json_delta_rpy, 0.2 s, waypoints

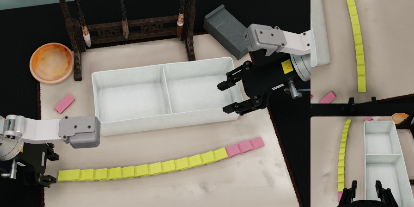R 490 -144 122, 0 76 -64, 100 0 0, 41. L 411 197 69, -3 -25 -97, -99 11 0, 37. Camera 161 35 804, 44 -6 -90, -13 -99 0

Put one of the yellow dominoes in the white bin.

{"right": {"position": {"x": 1.2, "y": 0.0, "z": -5.6}, "rotation": {"roll": 0.0, "pitch": -0.1, "yaw": 0.0}, "grip": 0.56}, "left": {"position": {"x": 0.6, "y": -3.7, "z": -5.2}, "rotation": {"roll": -0.1, "pitch": 0.1, "yaw": 0.0}, "grip": 0.50}}
